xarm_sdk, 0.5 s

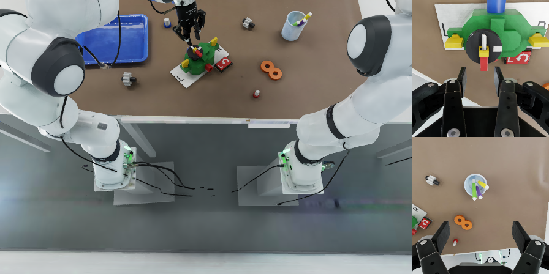R 555 -410 365, 0 0 -100, -14 -99 0, 88. L 379 58 186, -19 -16 -97, 67 -74 -1, 39. Camera -281 14 1001, 31 -1 -95, 1 -100 1
right.set_servo_cartesian([555.2, -410.0, 365.3, 179.9, 0.2, -7.8])
right.set_gripper_position(843)
left.set_servo_cartesian([379.1, 58.0, 185.7, -179.4, 14.2, 42.0])
left.set_gripper_position(377)

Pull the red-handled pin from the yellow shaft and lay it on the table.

right.set_gripper_position(850)
left.set_servo_cartesian([374.3, 48.2, 176.7, -179.9, 15.1, 42.9])
